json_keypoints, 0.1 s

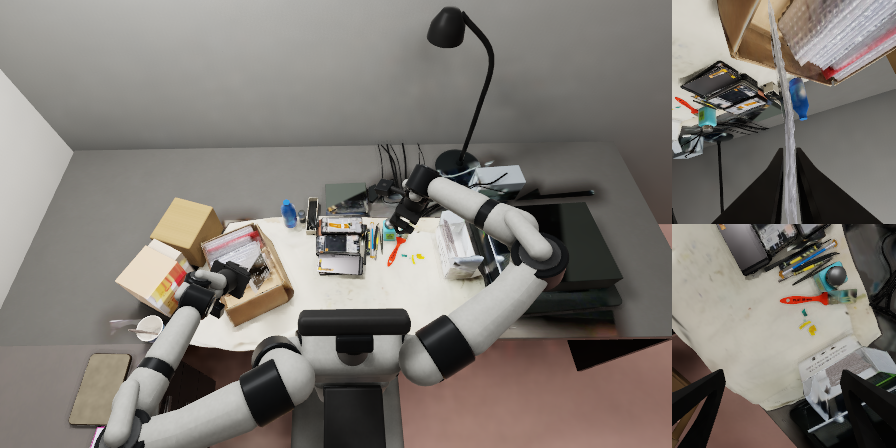R 383 -172 322, 7 8 -99, 85 -53 1, 89. L 256 286 278, 63 -21 -74, 46 88 15, 10. Camera -182 25 1226, 52 0 -85, -2 -100 -1
{"right": {"points": [375.5, -181.3, 440.9, 337.3, -142.8, 320.8, 429.7, -200.5, 322.3]}, "left": {"points": [179.9, 311.1, 367.1, 262.9, 299.1, 280.0, 249.2, 273.0, 275.7]}}

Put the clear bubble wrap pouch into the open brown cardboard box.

{"right": {"points": [375.5, -181.2, 440.9, 336.9, -142.5, 320.8, 430.1, -200.8, 322.4]}, "left": {"points": [179.6, 313.6, 336.4, 261.7, 300.5, 249.3, 252.7, 283.0, 245.7]}}
